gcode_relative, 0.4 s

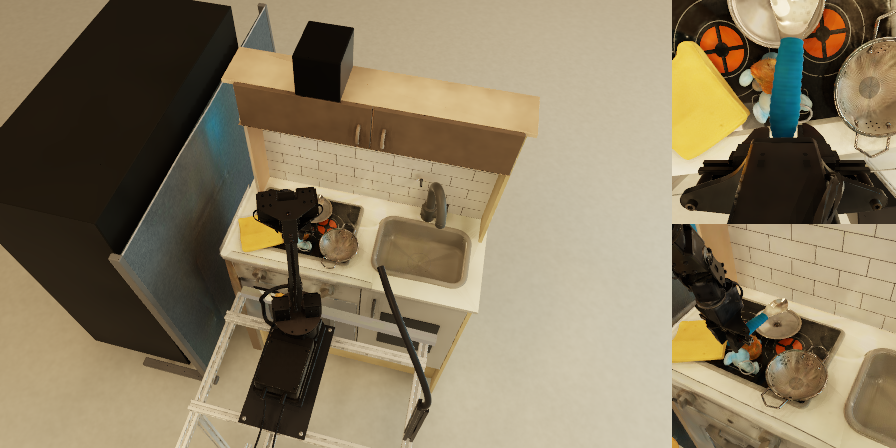R 240 84 86, 18 -1 -98, -13 -99 -1, 22. Camera -421 -196 1156, 55 15 -82, 26 -97 0

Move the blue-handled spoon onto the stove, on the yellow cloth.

G91 G1 X7.2 Y54.4 Z-5.7 A0.0 B0.0 C-0.6 S0.0
